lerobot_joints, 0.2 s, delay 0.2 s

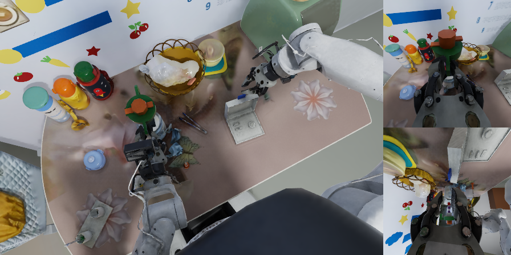R joints 29 -6 -36 -97 150 52 -28, 393 -358 173, 20 45 -87, -95 31 -6, 20. L joints 80 -73 -40 -122 92 35 -31, 424 2 265, 95 -29 -12, -30 -95 -2, 8. Camera 213 -20 914, 22 -14 -97, -54 -84 0
{"right_j1.pos": 28.6, "right_j2.pos": -6.4, "right_j3.pos": -35.8, "right_j4.pos": -97.5, "right_j5.pos": 150.5, "right_j6.pos": 52.3, "right_j7.pos": -28.5, "right_grip.pos": 17, "left_j1.pos": 79.8, "left_j2.pos": -73.2, "left_j3.pos": -39.8, "left_j4.pos": -121.9, "left_j5.pos": 92.3, "left_j6.pos": 35.3, "left_j7.pos": -30.6, "left_grip.pos": 7}

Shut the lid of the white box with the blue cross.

{"right_j1.pos": 28.8, "right_j2.pos": -5.5, "right_j3.pos": -36.1, "right_j4.pos": -96.8, "right_j5.pos": 151.2, "right_j6.pos": 52.6, "right_j7.pos": -30.8, "right_grip.pos": 16, "left_j1.pos": 79.9, "left_j2.pos": -74.2, "left_j3.pos": -39.9, "left_j4.pos": -121.4, "left_j5.pos": 93.2, "left_j6.pos": 35.1, "left_j7.pos": -33.3, "left_grip.pos": 0}
